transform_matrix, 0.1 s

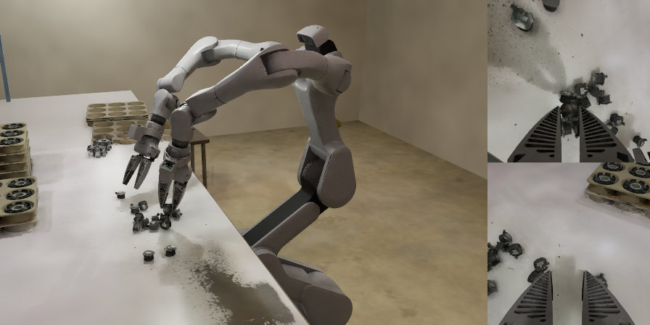R 486 -169 81, 49 28 -82, 46 -89 -2, 56. L 407 80 82, 14 -23 -96, 78 -57 25, 31. Base. Camera 750 1664 820, -34 -88 -34, -93 36 0
right matrix: 0.736 0.462 0.495 0.486 0.368 -0.887 0.280 -0.169 0.568 -0.024 -0.823 0.081; gripper: 0.056
left matrix: 0.605 0.783 0.143 0.407 0.790 -0.569 -0.230 0.080 -0.099 0.253 -0.963 0.082; gripper: 0.031
base: 0.000 0.000 0.000

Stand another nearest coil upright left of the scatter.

right matrix: 0.838 0.367 0.404 0.483 0.324 -0.930 0.173 -0.152 0.440 -0.014 -0.898 0.084; gripper: 0.058
left matrix: 0.616 0.738 0.276 0.425 0.778 -0.624 -0.068 0.136 0.123 0.257 -0.959 0.086; gripper: 0.018
